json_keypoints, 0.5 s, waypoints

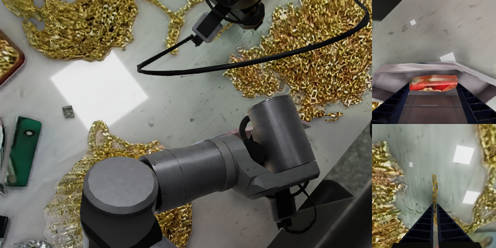R 408 -228 12, 0 -1 -100, 100 -3 0, 8. L 182 -26 17, 1 -1 -100, 56 83 0, 83. Camera 187 169 973, 15 -17 -97, -75 -66 0
{"right": {"points": [407.1, -227.0, 132.2, 393.4, -227.2, 12.2, 421.6, -228.0, 12.3]}, "left": {"points": [181.5, -24.8, 136.9, 211.2, 17.2, 16.8, 153.6, -68.2, 16.9]}}

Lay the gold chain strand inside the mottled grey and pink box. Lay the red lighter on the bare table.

{"right": {"points": [405.6, -227.4, 160.9, 394.7, -227.8, 41.0, 414.7, -228.4, 40.8]}, "left": {"points": [180.7, -23.7, 162.1, 198.9, 1.4, 42.1, 164.1, -50.2, 42.2]}}
